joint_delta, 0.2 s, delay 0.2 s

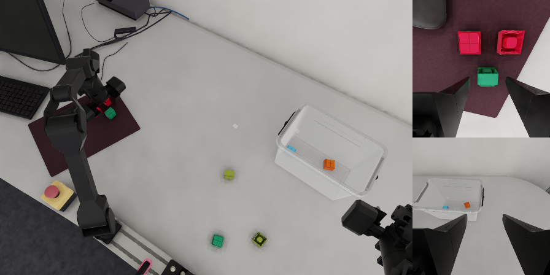R joints -1 69 74 -44 0 0, 351 -302 329, 77 -2 -63, -2 -100 0, 53. L joints 41 130 100 -60 0 -43, 330 576 48, 2 1 -100, 99 -11 2, 54. Camera 53 -29 935, 37 23 -90, 53 -85 0

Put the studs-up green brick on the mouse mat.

R500500500500500500501 L500486525461500500501
